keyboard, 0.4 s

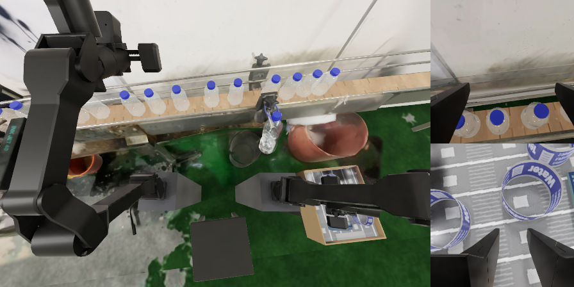R 480 728 -22, 50 86 -3, -5 0 -100, 27. L -235 345 368, -2 63 78, 100 2 1, 86. Camera 635, -2 95 31, 100 2 0

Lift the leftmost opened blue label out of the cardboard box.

R> d11 r22 w21 x1
